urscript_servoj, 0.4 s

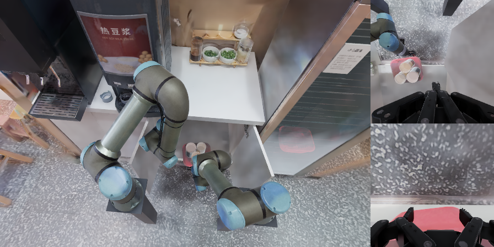R joints 112 43 47 -200 -98 21, 409 -35 62, 35 0 -94, -1 100 0, 87. L joints 49 -36 139 -202 -84 -41, 396 174 580, 16 0 -99, -1 100 0, 1. Camera -191 33 1799, 52 3 -85, 8 -100 2
servoj([1.9484, 0.7582, 0.8254, -3.4937, -1.7096, 0.3603]) # right
rq_move(1) # right
servoj([0.8514, -0.6201, 2.4295, -3.5190, -1.4700, -0.7070]) # left
rq_move(253) # left

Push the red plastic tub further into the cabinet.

servoj([1.9139, 0.7655, 0.7285, -3.4092, -1.6964, 0.3283]) # right
servoj([0.9206, -1.1003, 2.6214, -3.2258, -1.4885, -0.6382]) # left
rq_move(255) # left
